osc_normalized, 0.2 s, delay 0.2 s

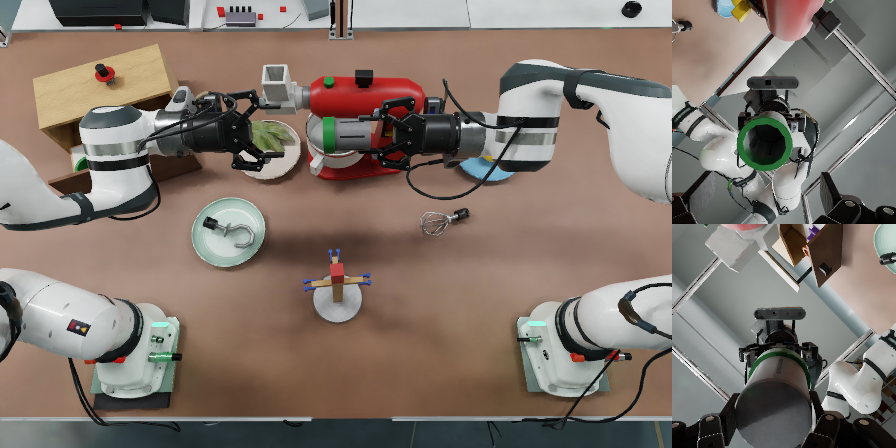R 332 -26 393, 0 100 1, -69 0 -73, 61. L 334 126 403, 0 -100 1, 69 1 73, 89. Camera -106 22 1058, 36 1 -93, 0 -100 -1

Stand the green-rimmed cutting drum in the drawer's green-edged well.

[0.000, 0.000, 0.000, 0.000, 0.000, 0.000, 0.53, 0.002, -0.013, -0.001, 0.001, 0.004, 0.004, -0.99]
